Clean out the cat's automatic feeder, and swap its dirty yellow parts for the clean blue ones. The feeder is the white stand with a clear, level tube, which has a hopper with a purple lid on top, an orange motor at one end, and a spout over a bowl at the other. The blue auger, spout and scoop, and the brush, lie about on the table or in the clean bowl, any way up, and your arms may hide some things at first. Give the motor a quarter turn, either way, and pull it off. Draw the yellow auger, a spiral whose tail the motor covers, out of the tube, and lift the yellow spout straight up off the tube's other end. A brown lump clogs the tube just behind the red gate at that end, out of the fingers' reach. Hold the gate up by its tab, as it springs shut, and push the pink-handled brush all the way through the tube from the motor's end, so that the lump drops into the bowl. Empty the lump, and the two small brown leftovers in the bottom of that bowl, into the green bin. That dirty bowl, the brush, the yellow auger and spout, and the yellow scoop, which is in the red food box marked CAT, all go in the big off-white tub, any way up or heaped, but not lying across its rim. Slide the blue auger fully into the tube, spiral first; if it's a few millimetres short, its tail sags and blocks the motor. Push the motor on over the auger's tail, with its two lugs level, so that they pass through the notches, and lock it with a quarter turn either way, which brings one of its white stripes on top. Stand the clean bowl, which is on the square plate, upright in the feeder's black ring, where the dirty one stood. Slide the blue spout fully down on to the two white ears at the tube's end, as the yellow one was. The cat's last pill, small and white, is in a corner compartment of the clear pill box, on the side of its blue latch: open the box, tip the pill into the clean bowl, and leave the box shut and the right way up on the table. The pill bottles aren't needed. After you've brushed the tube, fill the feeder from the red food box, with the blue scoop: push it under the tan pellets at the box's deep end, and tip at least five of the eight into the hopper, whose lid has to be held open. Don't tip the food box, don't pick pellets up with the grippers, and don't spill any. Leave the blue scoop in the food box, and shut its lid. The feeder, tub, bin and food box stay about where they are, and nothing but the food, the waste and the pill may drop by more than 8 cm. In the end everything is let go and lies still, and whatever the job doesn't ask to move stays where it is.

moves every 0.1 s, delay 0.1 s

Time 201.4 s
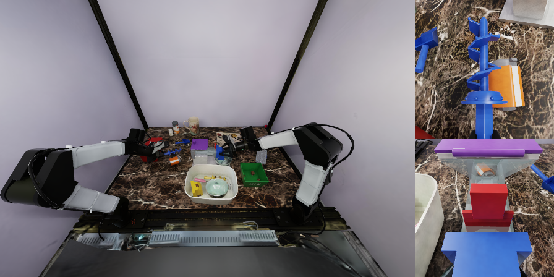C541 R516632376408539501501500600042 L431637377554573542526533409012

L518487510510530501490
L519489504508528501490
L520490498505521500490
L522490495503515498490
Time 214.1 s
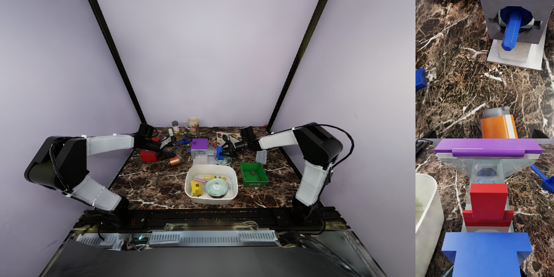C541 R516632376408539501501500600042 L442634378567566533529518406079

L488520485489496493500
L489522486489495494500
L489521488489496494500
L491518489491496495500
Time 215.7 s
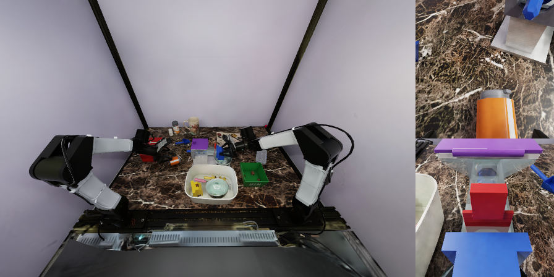C541 R516632376408539501501500600042 L438641378569565533539505408079

L497510487495500498500
L496510487495500498500
L496510487495500498500
L496510487494500498500
L497510487494500498500
L497519487496500498500
L497528487497499499500
L500535487498499499500
L501534489
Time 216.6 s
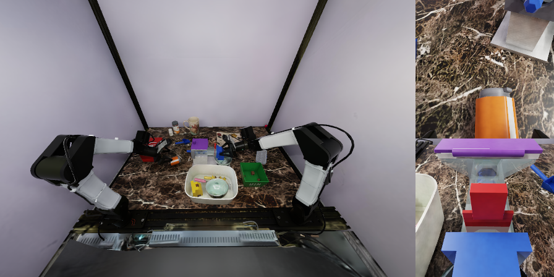C541 R516632376408539501501500600042 L438646376569565533540504408079

L502526494500499499500
L503519497
L505516497
L505516496
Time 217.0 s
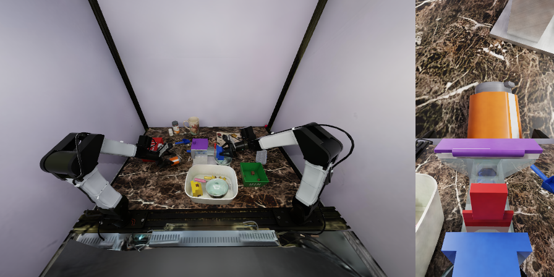C541 R516632376408539501501500600042 L439650378569563535540505409079

L502515494
L500516493497498501500
L500516492497498502500
L501517492497499502500
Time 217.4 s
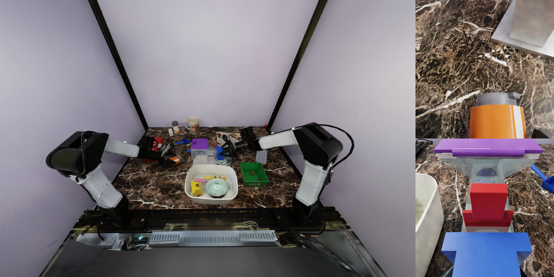C541 R516632376408539501501500600042 L441652379570562536541507409079

L501517491496499502500
L498515491496499502500
L496513491496498502500
L495511491497498501500
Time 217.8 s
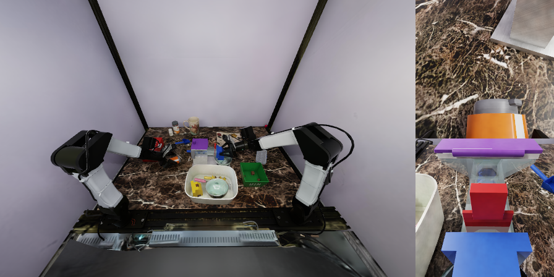C541 R516632376408539501501500600042 L443653379569563535541506409079

L495510490497499501500
L495511489497499501500
L495512488496499502500
L495512488496499502500
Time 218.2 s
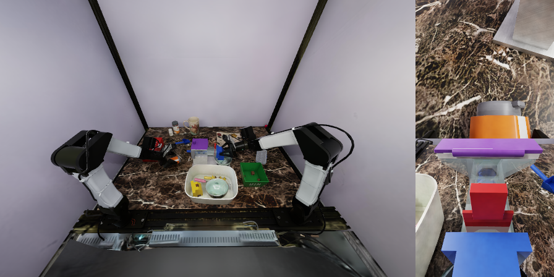C541 R516632376408539501501500600042 L443653380569562536541507409079

L495512488496499502500
L495512488496499502500
L494512488496499501500
L495512488496499501500
L495512487496500501500
L495512487496500502500
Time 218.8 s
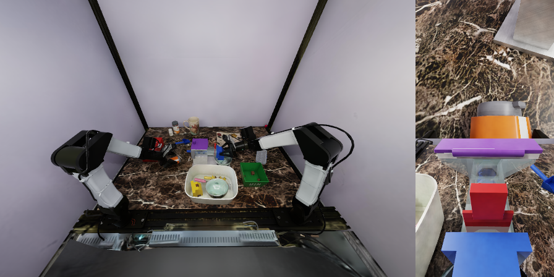C541 R516632376408539501501500600042 L443653380569562537541507409079

L493515483494500502500
L492518480493499502500
L491520478492499503500
L491519479493499503500
L492515483494499502500
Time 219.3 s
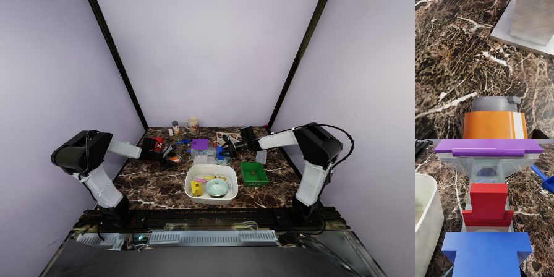C541 R516632376408539501501500600042 L443654378569563535541506409079

L492513485494500502500
L495509490496500502500
L497504494498500501500
L498504494
L496505495
L496505495
L496504495
L496505495
L496505495
L496505495
L496505495
L496505495
L496505495
L497504495
L498504494
L498504494
L498505492
L497507490497501501500
L497507490497501501500
L497507490497501501500
L498505493
L499503495498500501500
